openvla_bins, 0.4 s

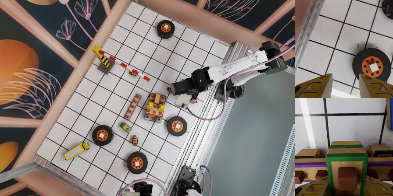R 200 -25 859, -3 20 98, -89 -45 6, 31. L -61 392 680, -56 6 83, 17 -97 18, 27. Camera 924, 0 -18 -98

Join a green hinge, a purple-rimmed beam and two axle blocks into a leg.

128 128 128 128 128 129 51 128 128 128 128 128 128 76
